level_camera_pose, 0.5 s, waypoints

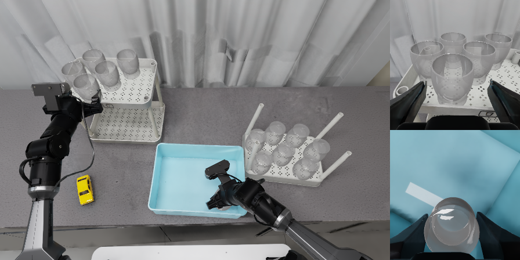R 98 783 220, -13 95 28, 89 -1 46, 61. L -333 535 454, 1 30 95, 100 -3 0, 83. Camera 852, 0 85 52, 100 0 0
R524696305487595528589499546061 L417634364501530595600497500083

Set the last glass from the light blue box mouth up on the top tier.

R521679308477591535590507542050 L438632338524542587583445504093
